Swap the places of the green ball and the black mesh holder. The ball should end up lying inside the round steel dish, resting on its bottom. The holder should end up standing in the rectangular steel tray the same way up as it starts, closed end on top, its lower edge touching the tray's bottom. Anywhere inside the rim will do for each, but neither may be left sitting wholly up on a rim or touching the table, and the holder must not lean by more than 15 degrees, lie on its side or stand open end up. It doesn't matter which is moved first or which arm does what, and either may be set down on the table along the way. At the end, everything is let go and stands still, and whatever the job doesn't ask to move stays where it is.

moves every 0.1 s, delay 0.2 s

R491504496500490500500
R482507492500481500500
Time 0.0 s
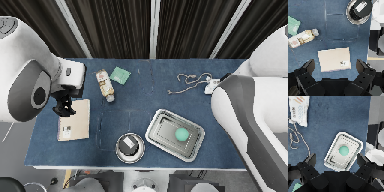C569 R562638292500600499498499400085e559553175 L439637299501600500498500400085e434553180

R463515482500469500500
R447522473500462500500
R434528465501455501500
R427530461502451502500
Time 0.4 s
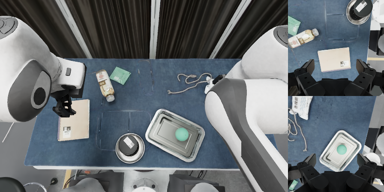C569 R557640291500600498518498402085e561553175 L439637299501600500498500400085e434553180

R425531458502447503500
R426531458502444503500
R426531459501442503500
R427531460500441503500
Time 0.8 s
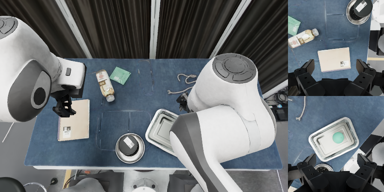C569 R532649280502600499569498428085e571555173 L439637299501600500498500400085e434553180

R427533461500441503500
R427536462499441502500
R429545464497443501500
R431553466496445500500
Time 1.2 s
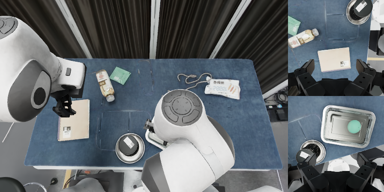C569 R510656270500600503598500482085e577553179 L439637299501600500498500400085e434553180

R442563472496449499500
R452571476496453498500
R469565484496459498500
R483557490496463498500
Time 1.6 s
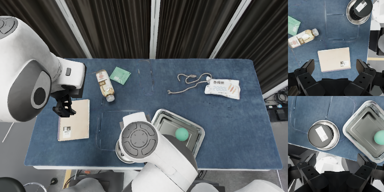C569 R492670261498600504593500537085e572548194 L439637299501600500498500400085e434553180

R492538496497476498500
R497521500498486499500
R498508501499493499500
R497502502500496500500
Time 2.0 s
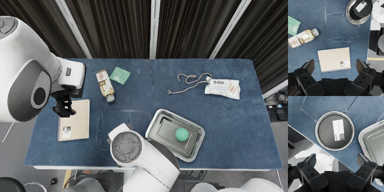C569 R488684258499600500579500562085e561545206 L439637299501600500498500400085e434553180

R498501501
R499502501
R500502501
R500502501
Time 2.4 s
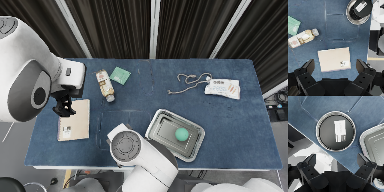C569 R487684258499600500577501564085e559545207 L439637299501600500498500400085e434553180

R500503501
R500503500
R499502500
hold
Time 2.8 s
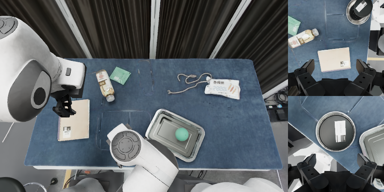C569 R487684259499600500576501564085e560545208 L439637299501600500498500400085e434553180

hold
hold
hold
hold
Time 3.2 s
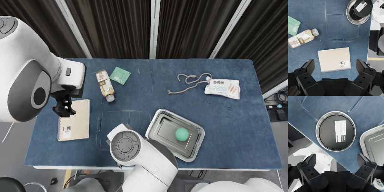C569 R487685258499600500576501565085e558545209 L439637299501600500498500400085e434553180

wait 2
R501506499
R502513498
R503519498
R503524497
R503525498
R502525500
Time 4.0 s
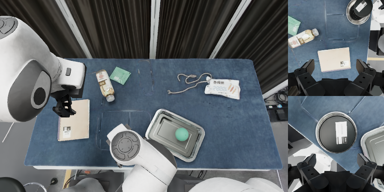C569 R487687259499600500576501565085e556545210 L439637299501600500498500400085e434553180

R498519505
R494514510
R490507516
R487503520
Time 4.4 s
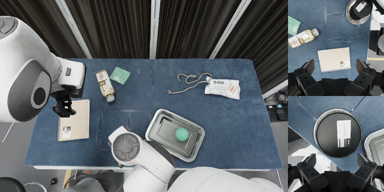C569 R486694258499600500575501566085e550546216 L439637299501600500498500400085e434553180

R487501522500503499500
R487501522500503499500
R490501519499503499500
R492501516499503499500
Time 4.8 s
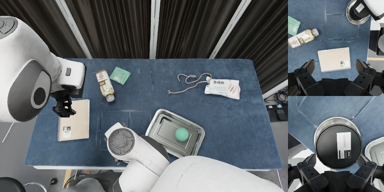C569 R482695264499600500575501566085e545547220 L439637299501600500498500400085e434553180

R496500511
R500500507
R502499504
R504498503
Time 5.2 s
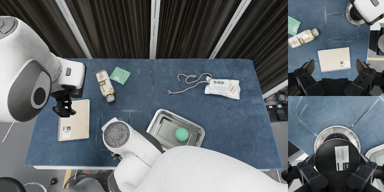C569 R479695267498600500576501565085e543548223 L439637299501600500498500400085e434553180

R504498503
R504498503
R503498502
R502498501
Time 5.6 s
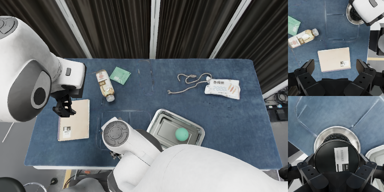C569 R479696267499600500576501565085e543548224 L439637299501600500498500400085e434553180

R500498499
R500498498
R500498498
R500498499
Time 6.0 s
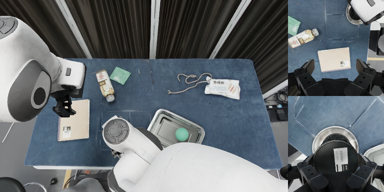C569 R480696268499600499577501564085e543548224 L439637299501600500498500400085e434553180

hold
hold
hold
hold
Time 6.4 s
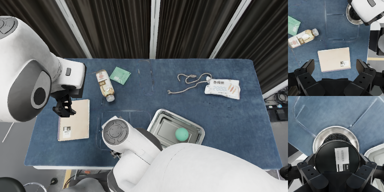C569 R479696268500600499577501564085e543548223 L439637299501600500498500400085e434553180

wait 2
R500498500500500500460
R501499499500500500460
R501499499500500500460
R501502499500500500460
R501491499500503500460
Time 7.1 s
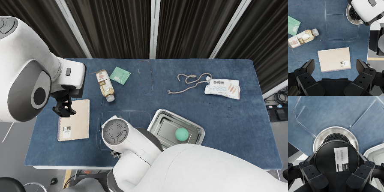C569 R479695268499600500577501564081e543547223 L439637299501600500498500400085e434553180

R501480499500506500460
R514464505500510500490
R527450511501512501490
R549458520501515501490
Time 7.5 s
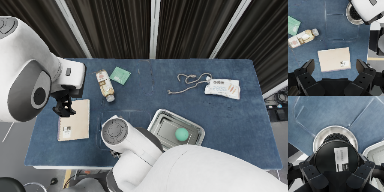C569 R481692268501600499580500561081e547547220 L439637299501600500498500400085e434553180

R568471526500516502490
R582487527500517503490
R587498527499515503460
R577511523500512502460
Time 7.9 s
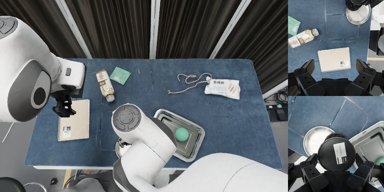C569 R496681277502600500589498546066e558545211 L439637299501600500498500400085e434553180

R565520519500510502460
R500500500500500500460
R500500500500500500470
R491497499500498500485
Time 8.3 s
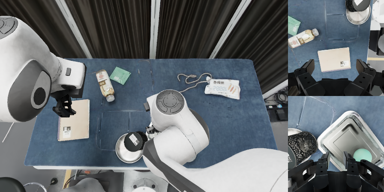C569 R518683283501600499594499534015e563545207 L439637299501600500498500400085e434553180

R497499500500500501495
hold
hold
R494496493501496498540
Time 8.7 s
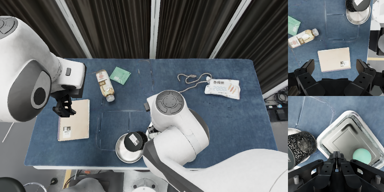C569 R516683283502600500594498535001e563545207 L439637299501600500498500400085e434553180

R489492487503492495540
R478488475505487492540
R468485464506484490540
R461488458507481489540
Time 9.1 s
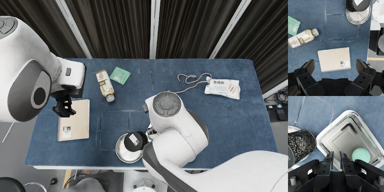C569 R515682281506600501592495539019e563545206 L439637299501600500498500400085e434553180

R459492456507480489540
R458500458507482490536
R457507462505484491524
R462512470503489494513
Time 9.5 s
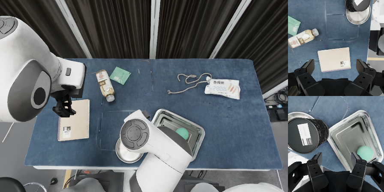C569 R505679270517598510582480554066e563545200 L439637299501600500498500400085e434553180

R466517476500494497500
R475517485497497499500
R482515491496499499500
R487511495496499500500
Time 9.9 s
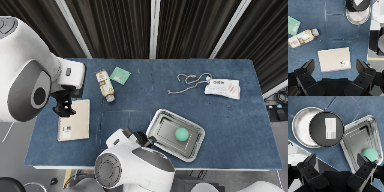C569 R496680261522596519574471561085e560546200 L439637299501600500498500400085e434553180

R489509496497499501500
R490508496
R491507496
R491507496
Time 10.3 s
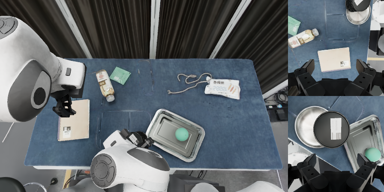C569 R495681261522596518574472561085e558545202 L439637299501600500498500400085e434553180

R493506497
R495504498
R498502499
hold
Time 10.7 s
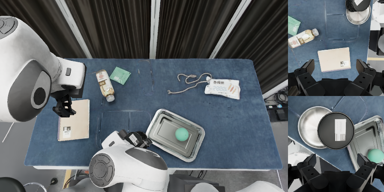C569 R493683260521596516573473563085e556545204 L439637299501600500498500400085e434553180

hold
R501498500
R501498500
R501498500
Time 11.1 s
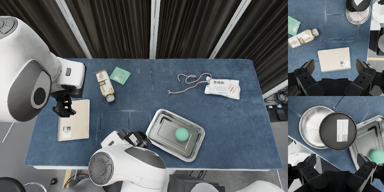C569 R492684260521597515573474563085e555545206 L439637299501600500498500400085e434553180

R501498501
R501498501
R501498501
R501498501
R503504502
R505510503
R507516504
R509522504
R508527505
R506529507
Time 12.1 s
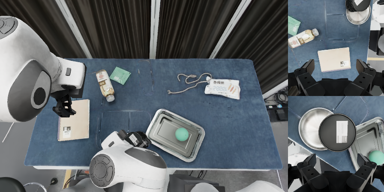C569 R492684260520596518573473563085e555545206 L439637299501600500498500400085e434553180

R500526511497501499500
R495522513497501499500
R490515516497501499500
R485511518497501499500
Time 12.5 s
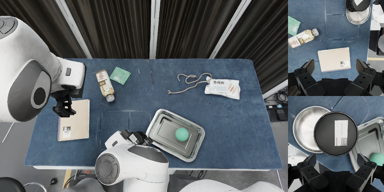C569 R494690263521596518573472563085e551545211 L439637299501600500498500400085e434553180

R483508520
R484508520
R487508518498502499500
R490508515498502498500
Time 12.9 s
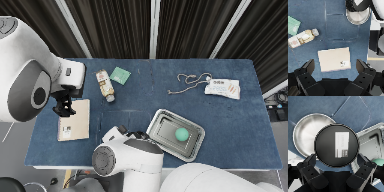C569 R490691267520596518573473563085e547546216 L439637299501600500498500400085e434553180

R495508510498502498500
R498507507498501498500
R500507504498501498500
R501506503
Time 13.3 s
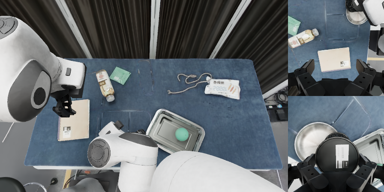C569 R486692270520596518574474562085e545547220 L439637299501600500498500400085e434553180

R501506503
R501506503
R501505503
R500504502
R499502500
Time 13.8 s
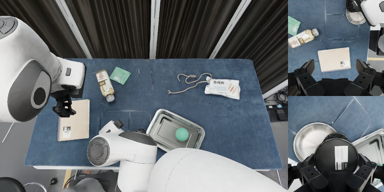C569 R487692271521596517574473562085e544547221 L439637299501600500498500400085e434553180

hold
hold
hold
R501498500
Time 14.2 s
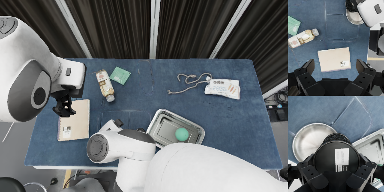C569 R486694271521596515574474562085e543548223 L439637299501600500498500400085e434553180

R501498500
R501498500
R501498500
R501498500
R501498500
R501498500500500500460
R501498500500500500460
R501498500500500500460
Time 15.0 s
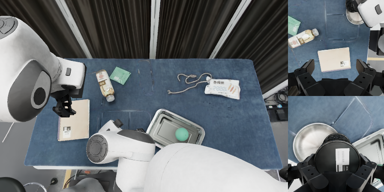C569 R486694271522596516574474562084e543548223 L439637299501600500498500400085e434553180

R502500499500500500460
R502500500500500500460
R502500499500500500460
R502491499499503502490
